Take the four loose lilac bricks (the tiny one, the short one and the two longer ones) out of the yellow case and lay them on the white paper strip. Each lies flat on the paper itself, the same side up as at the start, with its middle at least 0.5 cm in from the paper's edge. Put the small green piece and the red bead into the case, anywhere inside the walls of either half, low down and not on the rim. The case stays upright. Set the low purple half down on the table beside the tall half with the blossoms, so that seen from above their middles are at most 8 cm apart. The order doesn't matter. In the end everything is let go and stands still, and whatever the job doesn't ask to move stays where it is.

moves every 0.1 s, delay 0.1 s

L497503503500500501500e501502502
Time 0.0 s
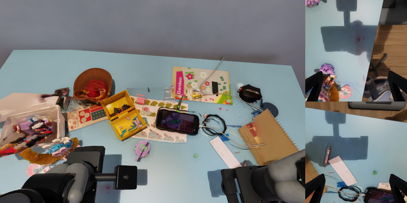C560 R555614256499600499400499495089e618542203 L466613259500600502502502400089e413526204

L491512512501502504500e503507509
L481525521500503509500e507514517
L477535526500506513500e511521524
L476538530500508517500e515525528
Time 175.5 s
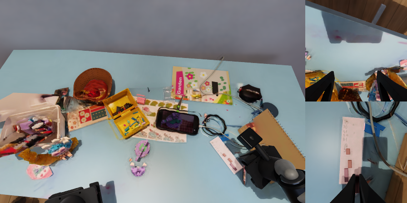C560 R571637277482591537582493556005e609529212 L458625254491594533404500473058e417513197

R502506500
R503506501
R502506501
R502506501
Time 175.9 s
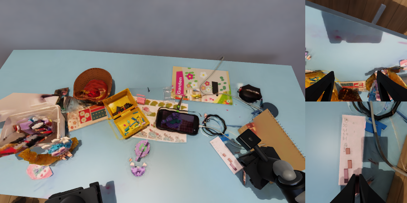C560 R571639277482591537582493556005e609530213 L458625254491594533404500473058e417513197

R502507501
R503507501
R502506501
R502506502
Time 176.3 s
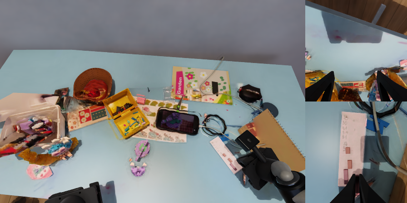C560 R571641276482591537582493556005e609531213 L458625254491594533404500473058e417513197

R502506502
R502504502
R502501502
R502500503
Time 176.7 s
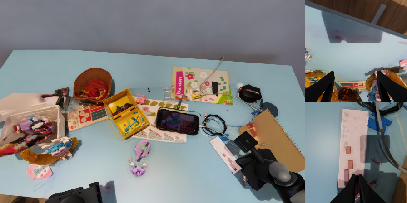C560 R571642276482591537582494557005e608532214 L458625254491594533404500473058e417513197

R502500503
R502501502
hold
hold
hold
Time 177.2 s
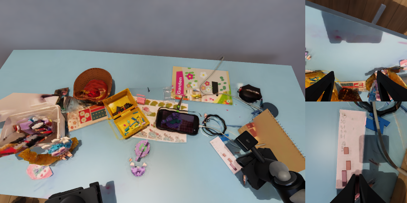C560 R572642277483591537582493556005e608532214 L458625254491594533404500473058e417513197

hold
R499502499
R498504499
R497506499
R499506499
R500505500
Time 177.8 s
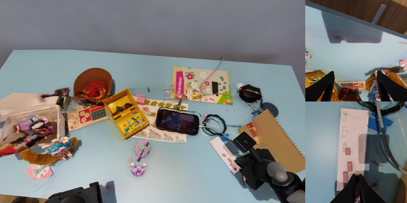C560 R571644276483591537582493556005e608534215 L458625254491594533404500473058e417513197

R500505500
R499504500
R499503499
hold
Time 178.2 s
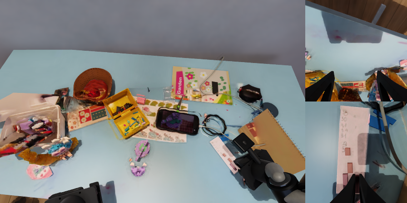C560 R571646276483591537582493556005e608535215 L458625254491594533404500473058e417513197

hold
R501500500500499500514
R501500500500499500512
R500500499500500500507
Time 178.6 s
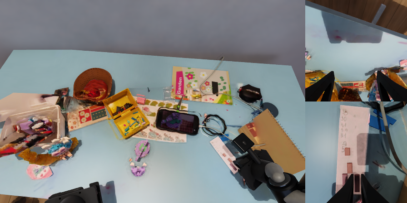C560 R571646277483591537582492557013e608535215 L458625254491594533404500473058e417513197

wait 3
R499496500
R499492500
R499487499
R501485499
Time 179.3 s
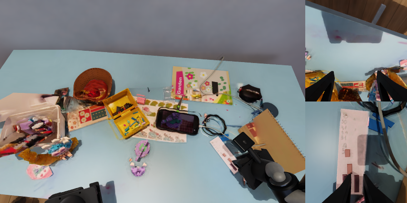C560 R571644277482591538582492557016e608534215 L458625254491594533404500473058e417513197

R502484499
R501485498
R500489497
R500495496
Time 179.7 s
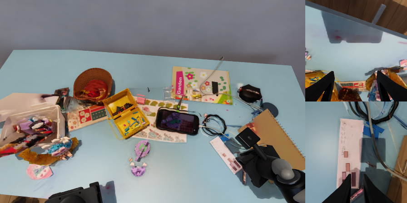C560 R571638278483590539582491556016e609530213 L458625254491594533404500473058e417513197

R500500495
R499502495
R499501496
R499501496
R499501496
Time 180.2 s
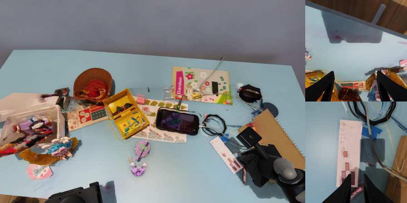C560 R571637278483590539582491556016e609529213 L458625254491594533404500473058e417513197

R499501497
R500500498
hold
hold
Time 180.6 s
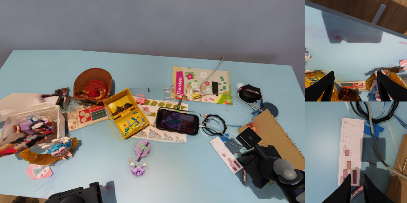C560 R571637277483591538582492557016e609529213 L458625254491594533404500473058e417513197

hold
hold
hold
hold
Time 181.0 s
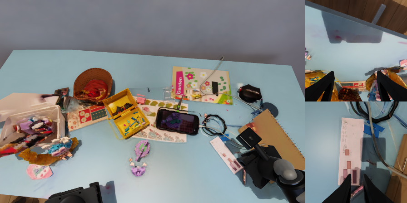C560 R571637277483591538582492557016e609529212 L458625254491594533404500473058e417513197

hold
hold
hold
hold
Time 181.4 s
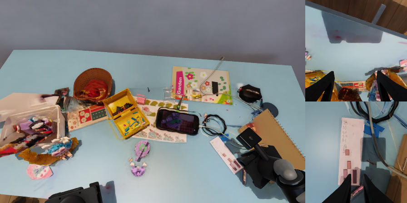C560 R571637277483591538582492557016e609529212 L458625254491594533404500473058e417513197

hold
hold
hold
hold
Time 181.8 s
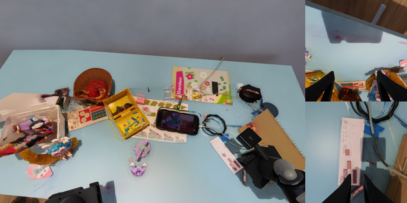C560 R571637277483591538582492557016e609529212 L458625254491594533404500473058e417513197

done
